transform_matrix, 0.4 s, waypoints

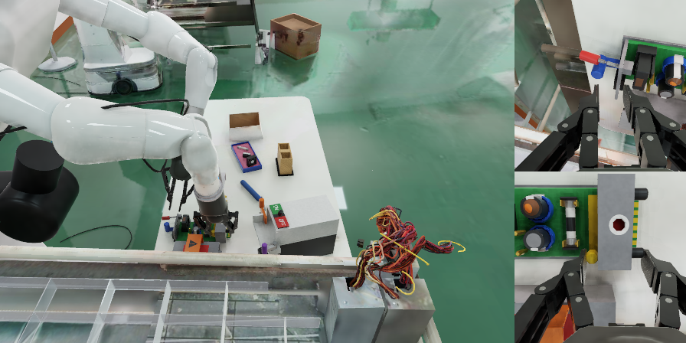R 463 -84 37, 2 26 -97, 100 3 3, 54. L 322 -25 78, -19 -53 -83, 97 3 -24, 24. Camera 623 -801 876, -5 77 -64, 100 6 -1
right matrix: -0.036 0.999 0.021 0.463 0.965 0.029 0.259 -0.084 0.258 0.030 -0.966 0.037; gripper: 0.054
left matrix: -0.155 0.970 -0.189 0.322 0.847 0.032 -0.530 -0.025 -0.508 -0.242 -0.826 0.078; gripper: 0.024

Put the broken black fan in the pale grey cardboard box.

right matrix: -0.035 0.999 0.021 0.463 0.965 0.029 0.259 -0.084 0.258 0.029 -0.966 0.037; gripper: 0.042
left matrix: -0.031 0.999 0.019 0.347 0.845 0.036 -0.533 -0.049 -0.533 -0.001 -0.846 0.065
